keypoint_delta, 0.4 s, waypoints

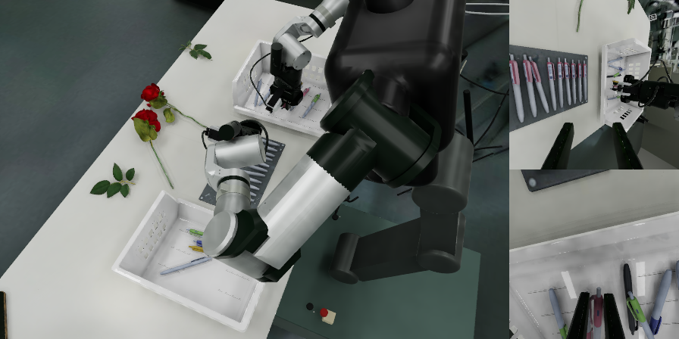R 112 958 909, 0 100 0, -82 0 57, 14. L -8 819 641, 13 69 71, 25 -72 65, 45. Camera 1007, 0 84 55, 100 0 0

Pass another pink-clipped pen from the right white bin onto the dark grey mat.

R500500500488500508511500492 L500467492497464518498483527
